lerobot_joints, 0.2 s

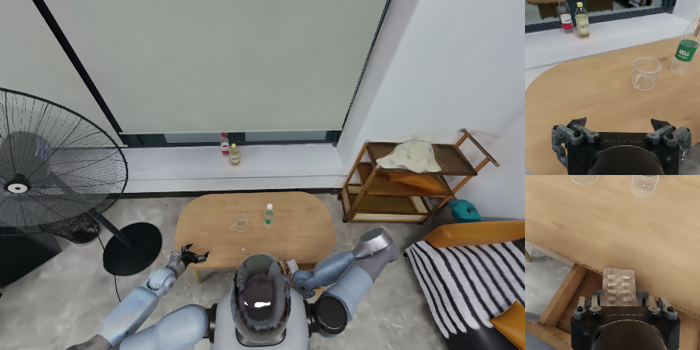R joints -153 -40 64 135 96 9 55, 292 -133 37, 47 21 -86, 42 -91 1, 55. L joints -41 21 103 -130 -65 16 -1, 377 303 160, 70 -32 -64, -42 -91 0, 102. Camera -84 5 1325, 63 -3 -77, -4 -100 1
{"right_j1.pos": -153.2, "right_j2.pos": -39.6, "right_j3.pos": 64.2, "right_j4.pos": 135.0, "right_j5.pos": 96.2, "right_j6.pos": 8.7, "right_j7.pos": 55.3, "right_grip.pos": 53, "left_j1.pos": -40.8, "left_j2.pos": 21.0, "left_j3.pos": 103.0, "left_j4.pos": -129.5, "left_j5.pos": -64.9, "left_j6.pos": 16.0, "left_j7.pos": -0.9, "left_grip.pos": 99}

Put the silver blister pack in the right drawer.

{"right_j1.pos": -157.7, "right_j2.pos": -37.0, "right_j3.pos": 63.4, "right_j4.pos": 137.1, "right_j5.pos": 94.7, "right_j6.pos": 15.7, "right_j7.pos": 61.4, "right_grip.pos": 42, "left_j1.pos": -40.8, "left_j2.pos": 21.0, "left_j3.pos": 103.0, "left_j4.pos": -129.5, "left_j5.pos": -64.9, "left_j6.pos": 16.0, "left_j7.pos": -0.9, "left_grip.pos": 100}
